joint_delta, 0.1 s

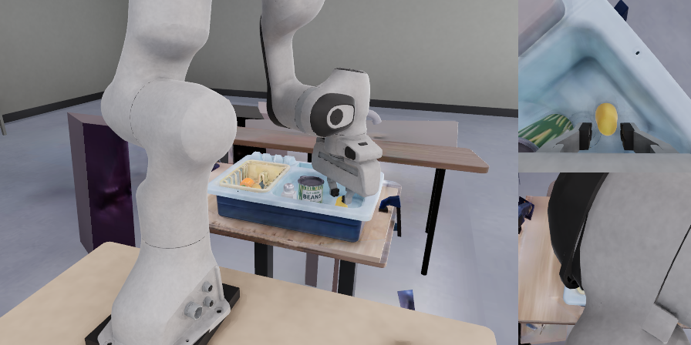R joints -21 10 -6 -152 4 162 54, 368 -200 75, -1 0 -100, -64 -76 0, 32. Camera -474 -352 467, 85 36 -37, 39 -92 -1

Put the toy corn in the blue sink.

R509403486493461414539502
